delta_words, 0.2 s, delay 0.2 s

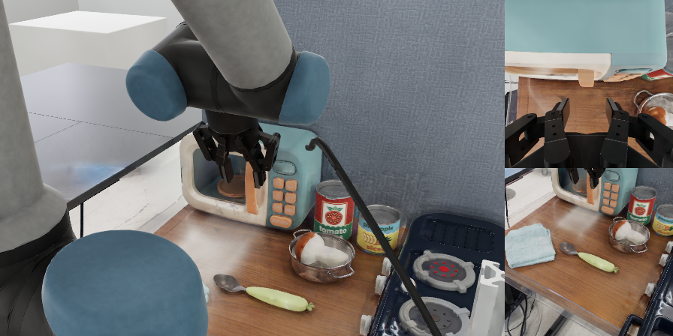R -15 360 775, 12 95 28, 92 0 -39, 44. Camera 479, 0 41 91, 100 0 0

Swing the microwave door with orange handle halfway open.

R right 4 down 11 away 10 tipaway 0 open 1
